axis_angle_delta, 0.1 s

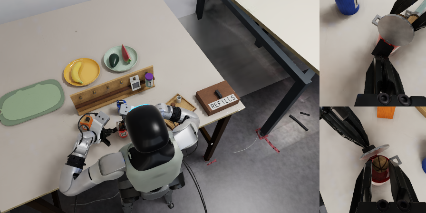R 237 49 89, 36 73 -58, 89 -45 -1, 20. L 235 101 70, 33 -66 -67, -89 -46 1, 0. Camera -331 101 1104, 49 -21 -84, -38 -93 1

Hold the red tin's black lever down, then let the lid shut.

right position: 0.2 0.0 -0.3; rotation: 0.24 -0.96 -0.16 0.3; gripper: 0.0
left position: 0.0 0.0 0.0; rotation: 0.72 0.00 0.69 0.1
